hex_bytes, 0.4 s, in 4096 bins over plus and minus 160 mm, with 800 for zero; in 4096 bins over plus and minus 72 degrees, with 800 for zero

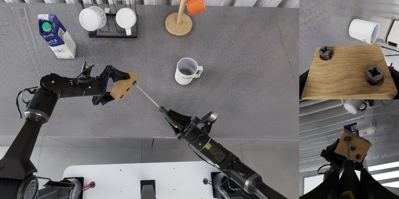R 79 628 157, -75 0 66, -14 98 -16, 27. L -96 623 264, 78 57 26, 44 -80 42, 88. Camera 789, 1 94 33, 100 -1 0

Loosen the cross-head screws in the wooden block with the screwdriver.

82780B7FE7FA82A3B0FFF8057FF8027F78007FC86C
